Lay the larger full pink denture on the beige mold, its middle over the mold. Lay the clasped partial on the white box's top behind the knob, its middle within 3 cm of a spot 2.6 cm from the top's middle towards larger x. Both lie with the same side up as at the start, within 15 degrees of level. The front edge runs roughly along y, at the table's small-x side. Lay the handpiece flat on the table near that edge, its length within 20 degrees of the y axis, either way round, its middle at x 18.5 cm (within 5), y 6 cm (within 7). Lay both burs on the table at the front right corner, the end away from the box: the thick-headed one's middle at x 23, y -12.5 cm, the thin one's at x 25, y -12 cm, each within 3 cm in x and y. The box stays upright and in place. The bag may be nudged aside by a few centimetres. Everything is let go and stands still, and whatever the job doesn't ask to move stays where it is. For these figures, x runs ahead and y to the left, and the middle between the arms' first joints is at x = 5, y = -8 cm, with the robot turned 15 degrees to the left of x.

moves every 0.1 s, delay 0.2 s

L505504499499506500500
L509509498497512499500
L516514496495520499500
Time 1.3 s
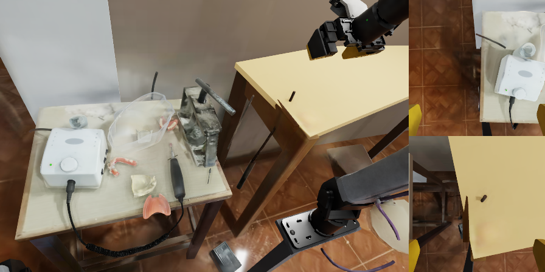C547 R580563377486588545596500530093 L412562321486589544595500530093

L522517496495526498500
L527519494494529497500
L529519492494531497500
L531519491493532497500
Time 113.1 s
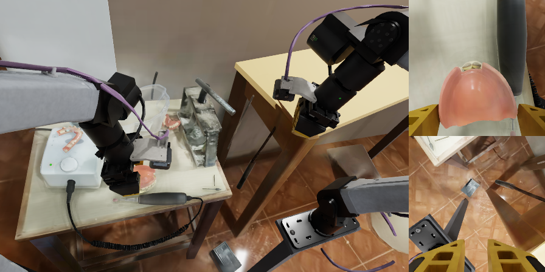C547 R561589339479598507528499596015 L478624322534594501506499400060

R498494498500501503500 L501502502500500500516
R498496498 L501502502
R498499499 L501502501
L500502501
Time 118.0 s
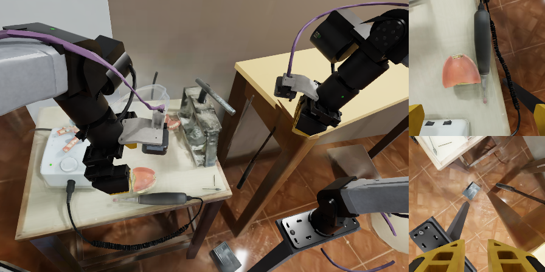C547 R561588339476597507529500596015 L476602315534594501507499400088

done
